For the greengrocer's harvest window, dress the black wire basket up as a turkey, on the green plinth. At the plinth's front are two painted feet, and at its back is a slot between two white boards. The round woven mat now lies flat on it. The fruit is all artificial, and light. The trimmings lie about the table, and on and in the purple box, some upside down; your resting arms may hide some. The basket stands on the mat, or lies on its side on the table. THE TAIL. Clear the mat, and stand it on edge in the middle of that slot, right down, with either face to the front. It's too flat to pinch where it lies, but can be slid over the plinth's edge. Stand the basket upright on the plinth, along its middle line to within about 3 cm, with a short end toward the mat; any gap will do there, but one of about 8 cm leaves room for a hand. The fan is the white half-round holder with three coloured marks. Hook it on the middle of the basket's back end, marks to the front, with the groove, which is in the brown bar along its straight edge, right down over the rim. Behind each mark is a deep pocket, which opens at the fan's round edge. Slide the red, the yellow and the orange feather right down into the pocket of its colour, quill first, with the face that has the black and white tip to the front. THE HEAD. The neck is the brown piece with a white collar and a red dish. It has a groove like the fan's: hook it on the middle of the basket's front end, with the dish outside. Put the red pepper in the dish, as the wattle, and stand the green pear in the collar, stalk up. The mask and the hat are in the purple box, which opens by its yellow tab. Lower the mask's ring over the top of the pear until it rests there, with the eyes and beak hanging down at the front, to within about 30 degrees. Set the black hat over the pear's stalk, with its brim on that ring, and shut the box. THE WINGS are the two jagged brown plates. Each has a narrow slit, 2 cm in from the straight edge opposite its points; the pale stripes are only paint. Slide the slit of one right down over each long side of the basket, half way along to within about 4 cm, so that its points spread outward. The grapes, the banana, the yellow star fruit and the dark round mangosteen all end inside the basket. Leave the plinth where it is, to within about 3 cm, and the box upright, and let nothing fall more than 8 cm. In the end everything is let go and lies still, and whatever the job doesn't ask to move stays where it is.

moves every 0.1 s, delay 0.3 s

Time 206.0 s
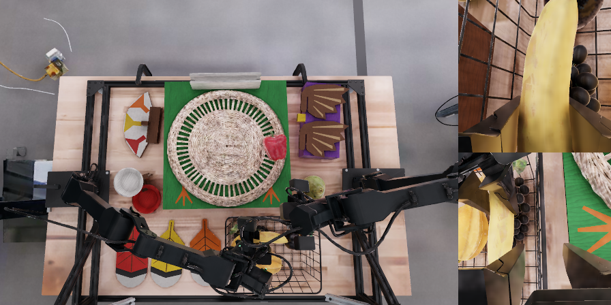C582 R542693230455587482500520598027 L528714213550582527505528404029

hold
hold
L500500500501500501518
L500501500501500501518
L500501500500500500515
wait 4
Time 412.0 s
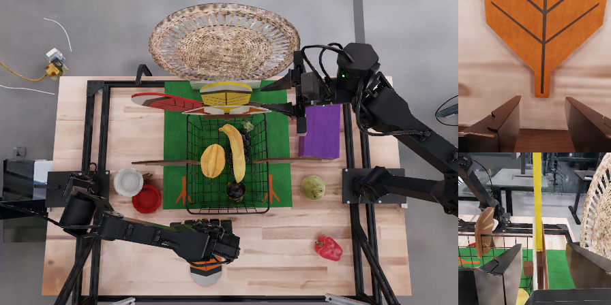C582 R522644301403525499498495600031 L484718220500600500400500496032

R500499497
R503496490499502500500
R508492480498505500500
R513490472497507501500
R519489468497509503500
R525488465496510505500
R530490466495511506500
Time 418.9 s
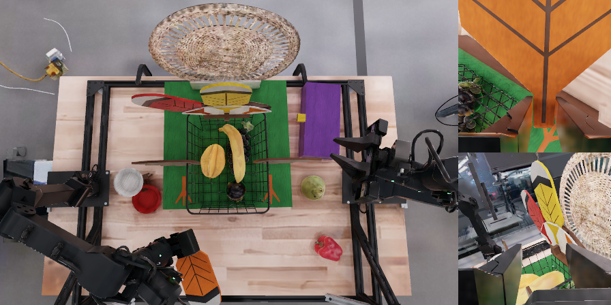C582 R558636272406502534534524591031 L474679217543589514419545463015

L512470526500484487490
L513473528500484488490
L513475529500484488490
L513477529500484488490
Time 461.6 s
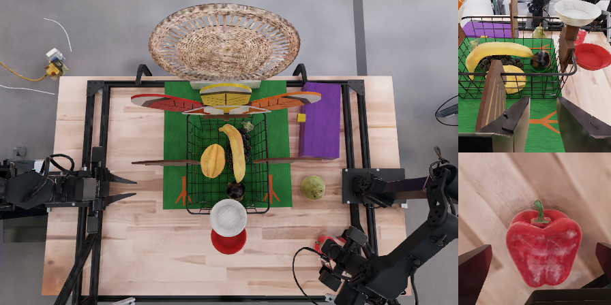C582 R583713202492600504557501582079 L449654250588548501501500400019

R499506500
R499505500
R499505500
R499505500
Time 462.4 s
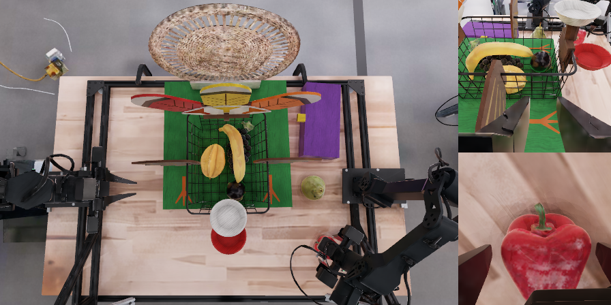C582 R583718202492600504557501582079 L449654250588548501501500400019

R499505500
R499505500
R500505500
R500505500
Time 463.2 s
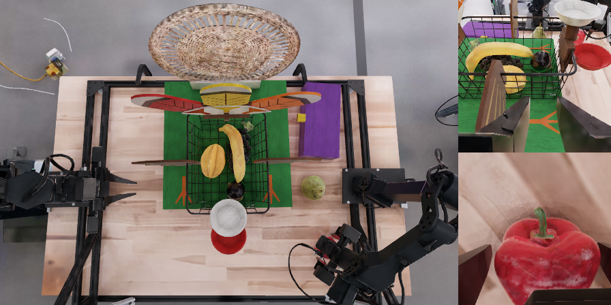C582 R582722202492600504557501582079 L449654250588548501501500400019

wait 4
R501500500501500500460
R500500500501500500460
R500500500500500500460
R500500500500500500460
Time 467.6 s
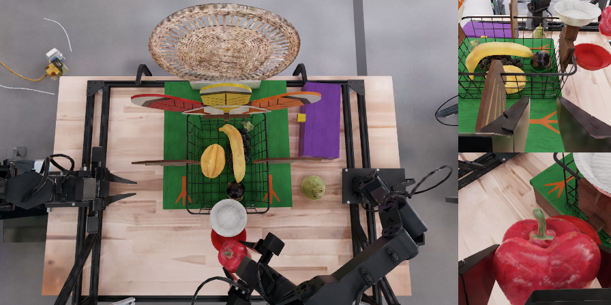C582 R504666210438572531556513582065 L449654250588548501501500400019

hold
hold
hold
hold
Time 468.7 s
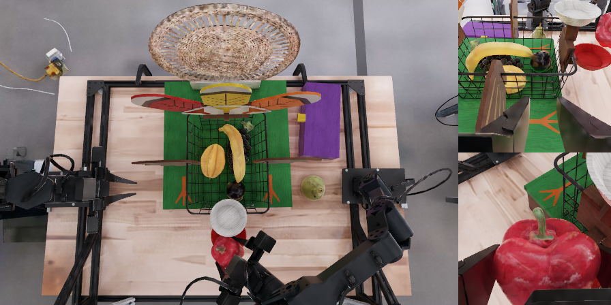C582 R501669213441572537556504582065 L449654250588548501501500400019

R499505505
R500505504
R500505504
R500504504
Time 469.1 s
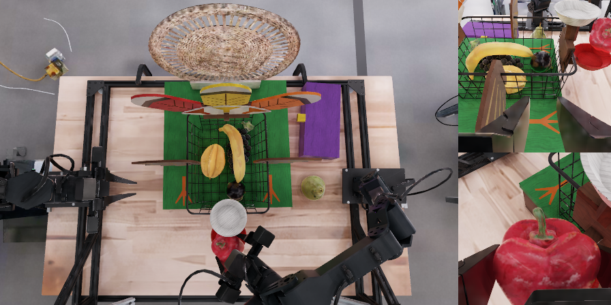C582 R501671215441572537556504583065 L449654250588548501501500400019

R500503504
R500503503
R500504502
R500504502
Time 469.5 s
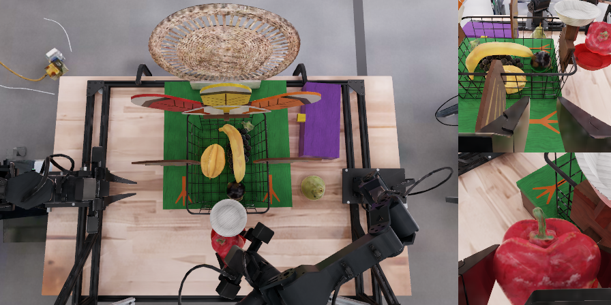C582 R501673217441572536556504583065 L449654250588548501501500400019

R500504501
R500504501
R500504501
R500505501
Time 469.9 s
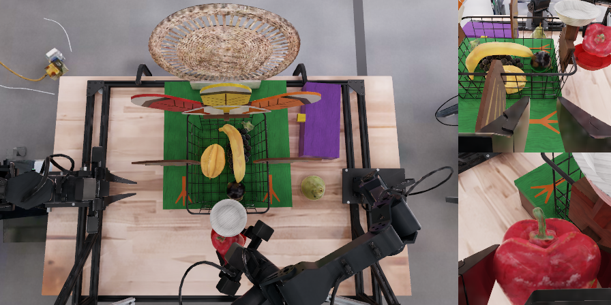C582 R501675218441572536556504583065 L449654250588548501501500400019

R499504501
R499504501
R500502501
hold
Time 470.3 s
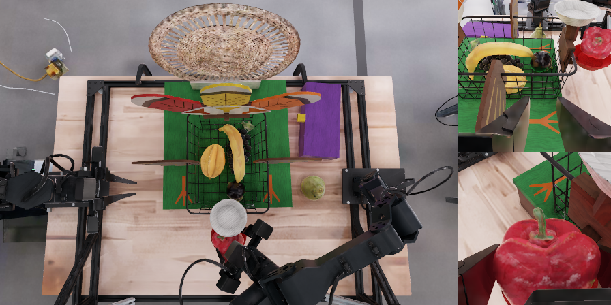C582 R501677218441572536556504583065 L449654250588548501501500400019

hold
hold
hold
hold
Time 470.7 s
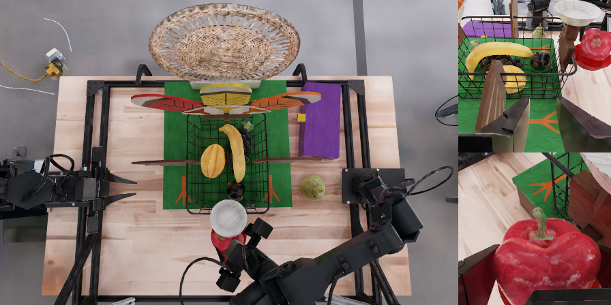C582 R501677219441572536556505583065 L449654250588548501501500400019

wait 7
R500500500501500500516
R500500500501500500516
R500499500500500500514
hold
hold
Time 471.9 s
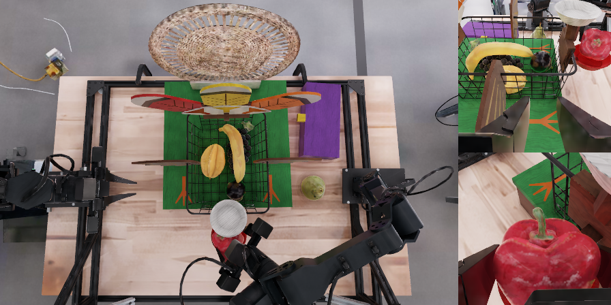C582 R501677219441572536556504583071 L449654250588548501501500400019

hold
hold
hold
hold
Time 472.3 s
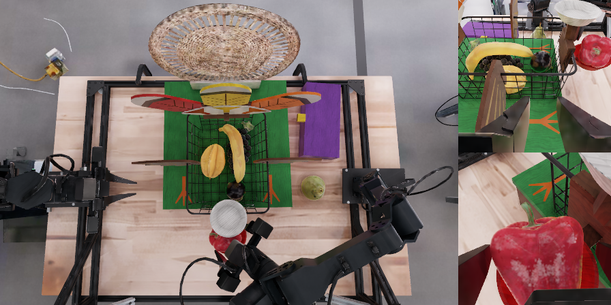C582 R501677219441572536556504583079 L449654250588548501501500400019

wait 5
R505494496
R519479487
R529466482
R527469486
R513484494
R503497500
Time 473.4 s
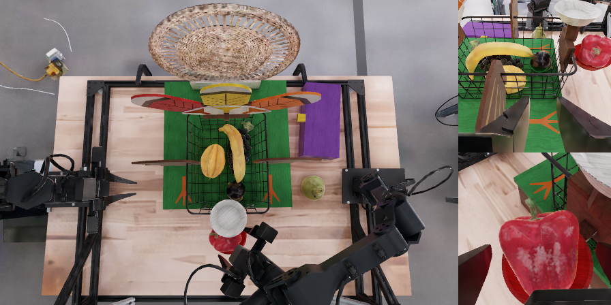C582 R505672215441572537556503583079 L449654250588548501501500400019

hold
hold
hold
hold
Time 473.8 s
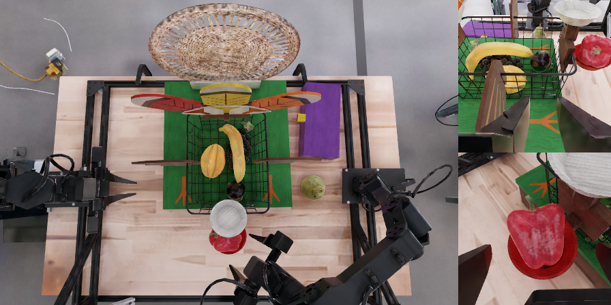C582 R511666213441572537556504583079 L449654250588548501501500400019

R502499500
R509498499500498499500
R520494500501497499500
R530492502501496499500
R539492504501494499500
R546493508501493499500
R551495511501493499500
R555499515501492499500
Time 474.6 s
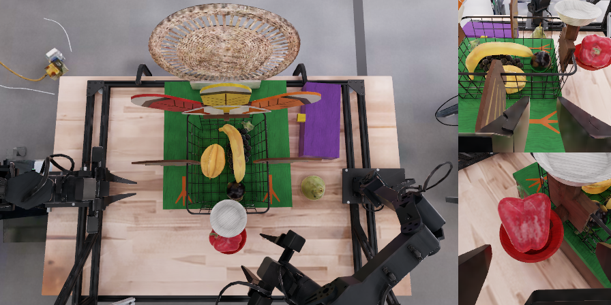C582 R521663214440572534551502586079 L449654250588548501501500400019

R558503520502491499500
R557511524502491499500
R556517527502491499500
R552524529502490498500
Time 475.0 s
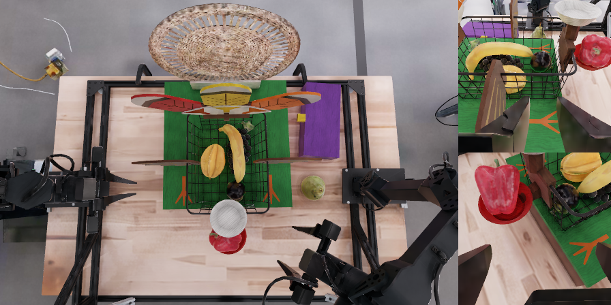C582 R540661219437572529543500590079 L449654250588548501501500400019

R547528530502490499500
R542534531502491499500
R536538529502491499500
R529539526502492499500
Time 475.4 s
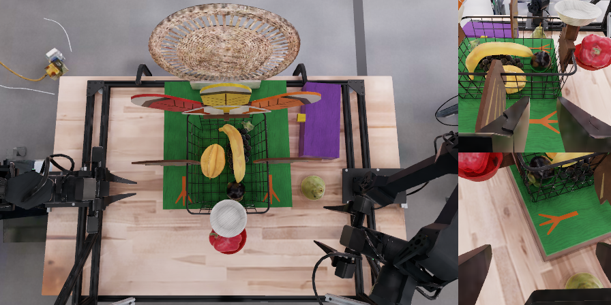C582 R562668230435573522530498595079 L449654250588548501501500400019

R524539523502492499500
R519537519502493500500
R514534515501494500500
R509528511501495500500
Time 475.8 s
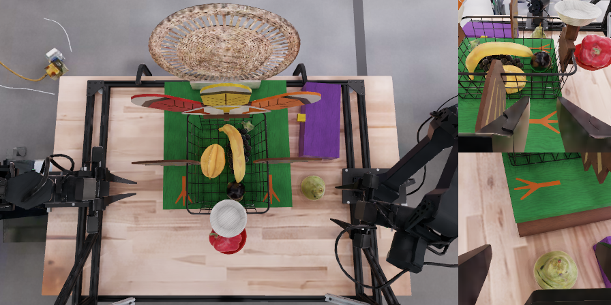C582 R576682241433573516518495598079 L449654250588548501501500400019

R506521508500497500500
R504513504
R502505502
hold
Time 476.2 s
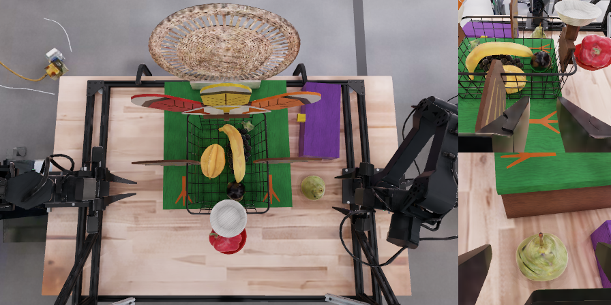C582 R581694247432572511510495599079 L449654250588548501501500400019

hold
hold
hold
R497503500501499500460
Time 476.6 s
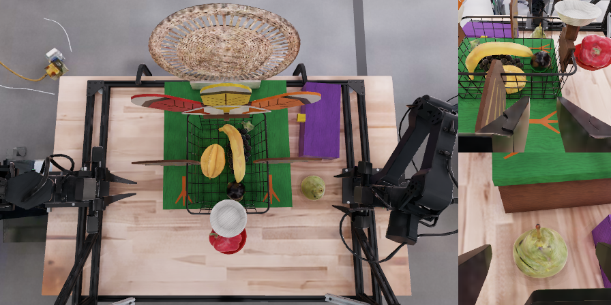C582 R582696248432572510510495599079 L449654250588548501501500400019

R494506501500499501460
R493506501500499501469
R494506501500500500488
R495506501
R495505501
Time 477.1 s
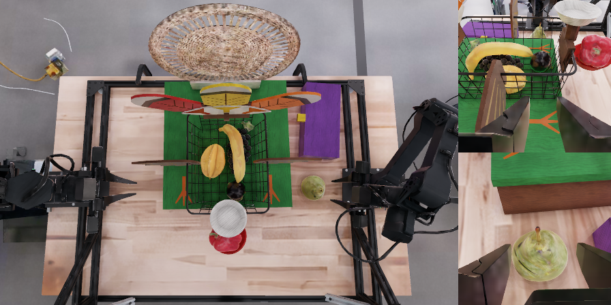C582 R580698249431572510509494599040 L449654250588548501501500400019

R496504500
R496504500500499501500
R497503500
R497504501
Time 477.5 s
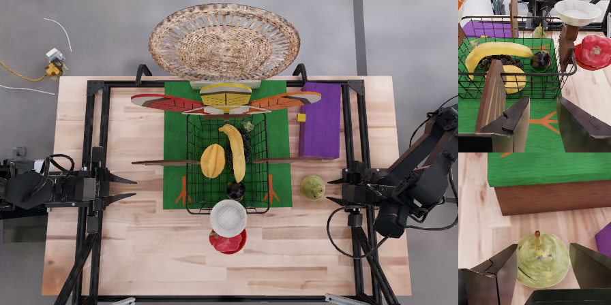C582 R578700249431572511509494599037 L449654250588548501501500400019

R496504500
R496503500
R497503500
R497503501
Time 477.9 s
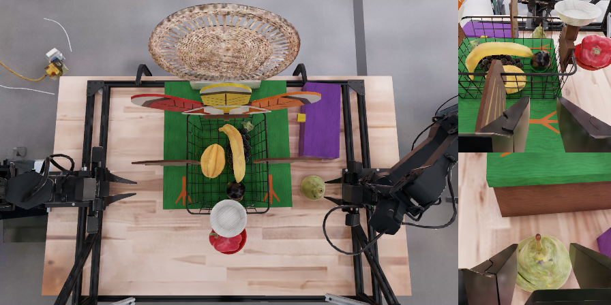C582 R577701249431572510509494599037 L449654250588548501501500400019

R497504500
R496504500
R497504500
R497503501
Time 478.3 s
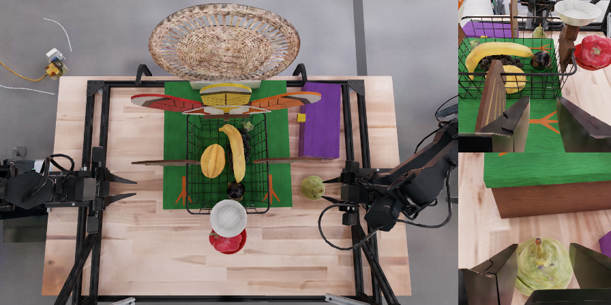C582 R575703249431572510509494599037 L449654250588548501501500400019

R498502500
hold
hold
hold
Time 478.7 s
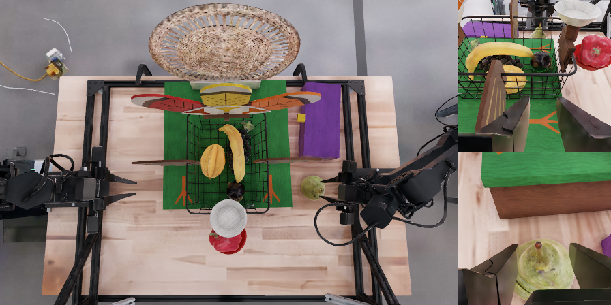C582 R574704249431572510509494599037 L449654250588548501501500400019

hold
R500500500500500500463
R500501500500500500463
R500500500500500500476
hold
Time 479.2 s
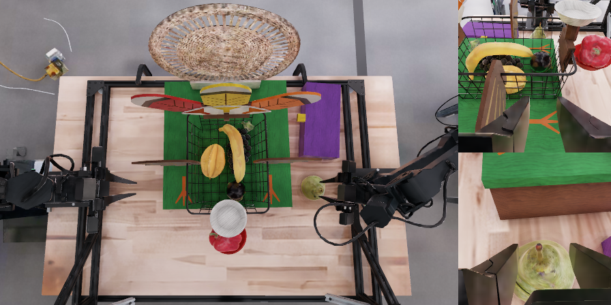C582 R574704249431572510509494599031 L449654250588548501501500400019

hold
hold
hold
hold
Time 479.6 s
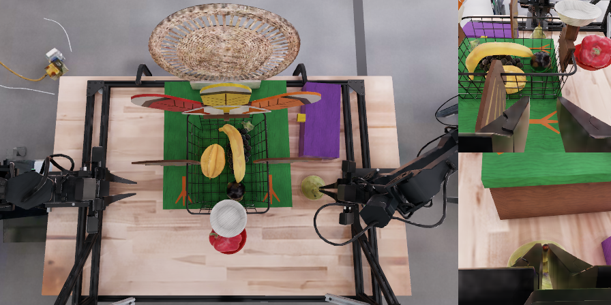C582 R574704249431572510509494599002 L449654250588548501501500400019

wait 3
R500498500
R498493499
R496485497500499501499
R494476495
R492468494498499501499
R489462494498499501499
R487457493498498502499
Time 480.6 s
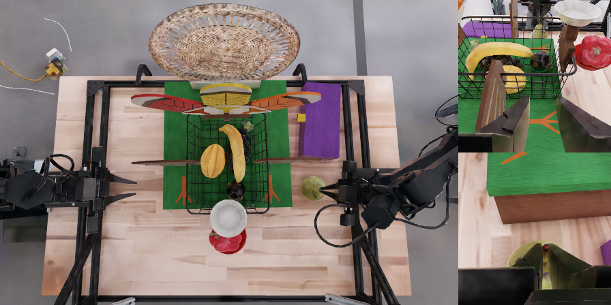C582 R573700248431571509508495600002 L449654250588548501501500400019

R484453490498497502499
R481450489498497502499
R478448489498497502499
R475447489498497503499
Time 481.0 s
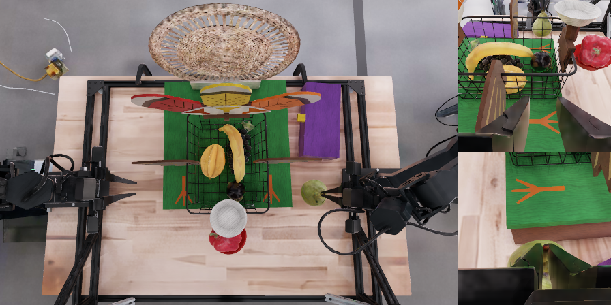C582 R568684246429570506506497600002 L449654250588548501501500400019

R472448488498497503499
R469449488499497503499
R468451489499497504499
R467454489499497504499
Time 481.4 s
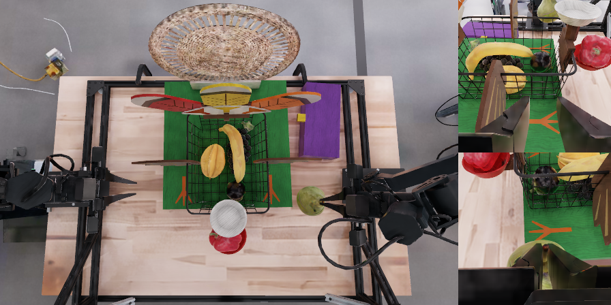C582 R559664241427568501502501600002 L449654250588548501501500400019

R467456490499497504499
R466461491499497504499
R467465493499497504499
R469469494499497503499
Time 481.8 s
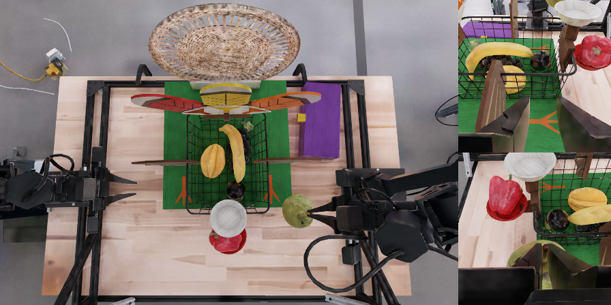C582 R544643235424565497497502600002 L449654250588548501501500400019

R471474495500498503499
R474478495500498503499
R478481497500498503499
R482486498
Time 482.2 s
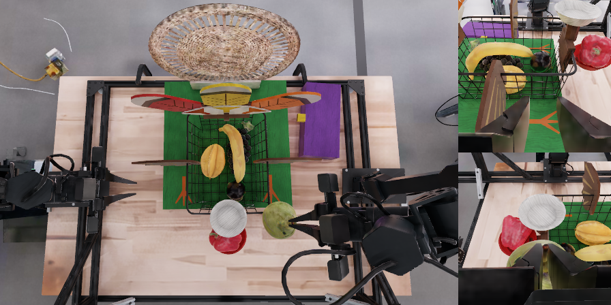C582 R531631233422562493494503600002 L449654250588548501501500400019

R487491499500499502499
R492495499
R497498500
hold
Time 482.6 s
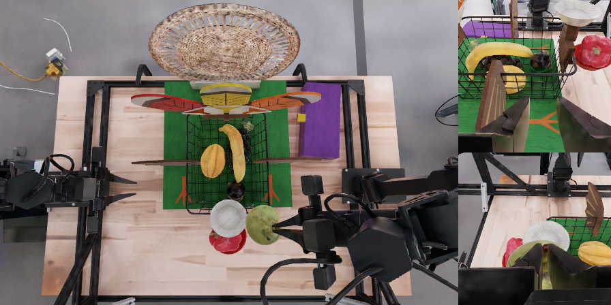C582 R523626232420560492492503600002 L449654250588548501501500400019

hold
hold
hold
R489502501501501498499
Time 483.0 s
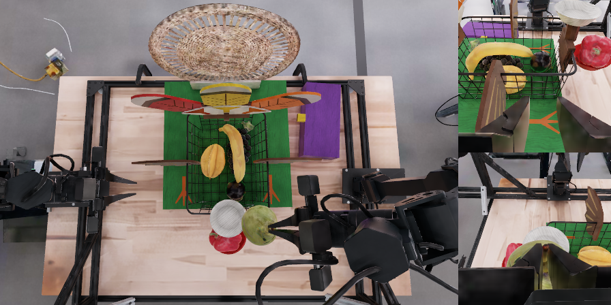C582 R522625232420559492492503600002 L449654250588548501501500400019

R465505501503504496499
R446512503504506495499
R453514503503506496499
R477507502502503498499
R495501501
R501498501
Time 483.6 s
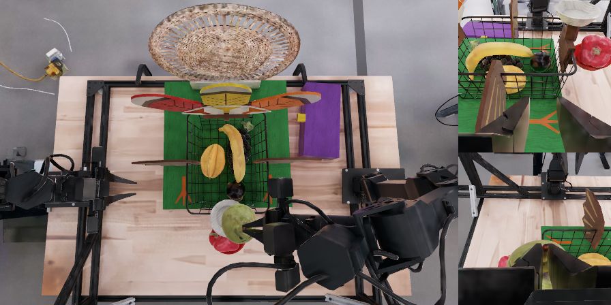C582 R508629232423563498497499600002 L449654250588548501501500400019

hold
hold
hold
R501499500501500502499
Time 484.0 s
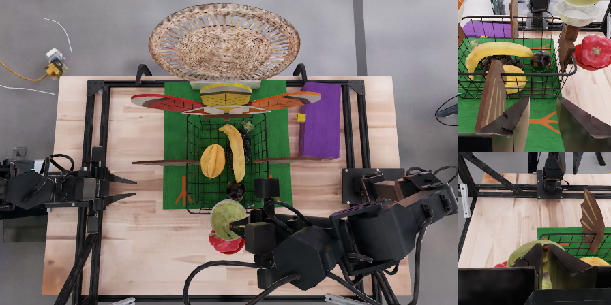C582 R504630232424564500498498600002 L449654250588548501501500400019

R500501500504500504499
R499503500503501503499
R500505499
R501505500
R500504500
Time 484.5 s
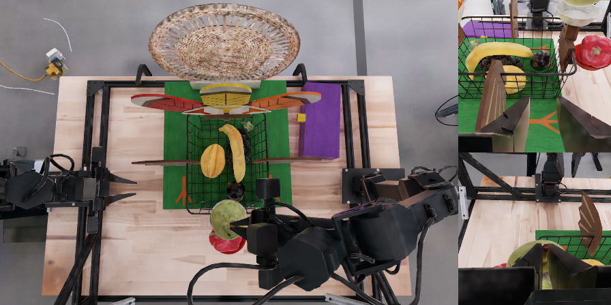C582 R504630232422562502498495600002 L449654250588548501501500400019

R499504501
R500504501
R500505501
R500506501
